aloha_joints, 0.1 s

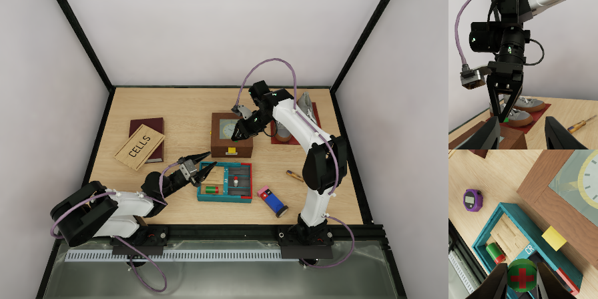R joints 24 107 97 -67 -34 -7, 323 -56 193, -6 59 -81, 56 -65 -51, 23. L joints -45 75 8 81 14 6, 199 38 246, 47 -85 24, -84 -52 -18, 38. Camera -179 -1 961, 50 -1 -86, 0 -100 1
[-0.789, 1.302, 0.134, 1.418, 0.245, 0.113, 0.41, 0.420, 1.873, 1.693, -1.174, -0.600, -0.117, 0.25]

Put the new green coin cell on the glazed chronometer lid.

[-0.789, 1.302, 0.134, 1.418, 0.245, 0.113, 0.42, 0.464, 1.948, 1.778, -1.184, -0.291, -0.088, 0.00]
